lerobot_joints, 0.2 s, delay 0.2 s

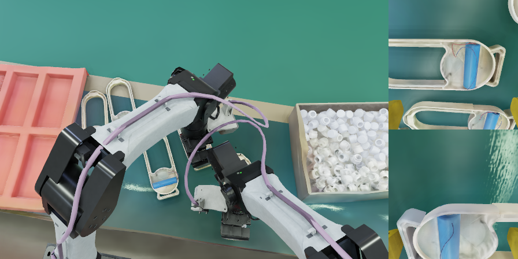R joints 38 94 47 -45 0 -57, 192 -80 17, -3 -1 -100, 100 7 -3, 93. L joints -30 114 87 -62 0 29, 326 43 76, 2 0 -100, -86 -52 -1, 94. Camera 53 -6 823, 37 7 -93, 17 -98 0
{"right_j1.pos": 37.8, "right_j2.pos": 94.5, "right_j3.pos": 47.3, "right_j4.pos": -44.6, "right_j5.pos": -0.4, "right_j6.pos": -56.5, "right_grip.pos": 98, "left_j1.pos": -30.1, "left_j2.pos": 114.0, "left_j3.pos": 87.0, "left_j4.pos": -62.1, "left_j5.pos": -0.2, "left_j6.pos": 28.8, "left_grip.pos": 100}

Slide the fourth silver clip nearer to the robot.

{"right_j1.pos": 37.9, "right_j2.pos": 93.8, "right_j3.pos": 47.7, "right_j4.pos": -44.8, "right_j5.pos": 0.1, "right_j6.pos": -56.4, "right_grip.pos": 99, "left_j1.pos": -30.1, "left_j2.pos": 115.1, "left_j3.pos": 87.6, "left_j4.pos": -63.2, "left_j5.pos": 0.1, "left_j6.pos": 30.2, "left_grip.pos": 100}
